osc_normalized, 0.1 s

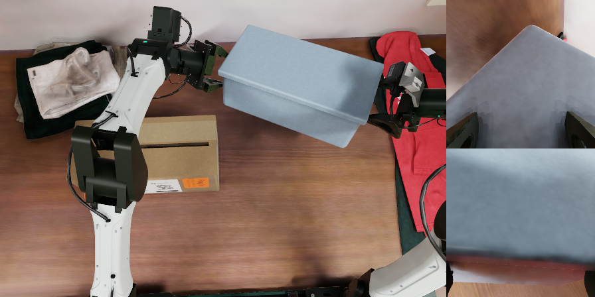R 407 -311 203, 42 69 -60, 89 -45 10, 85. L 542 6 159, 19 -82 -54, 66 -30 69, 65. Camera 71 20 798, 38 1 -93, -4 -100 -2

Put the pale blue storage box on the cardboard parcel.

[-0.021, 0.080, 0.137, 0.018, 0.010, 0.032, -1.00, -0.063, 0.056, 0.142, -0.002, 0.018, 0.013, -0.52]
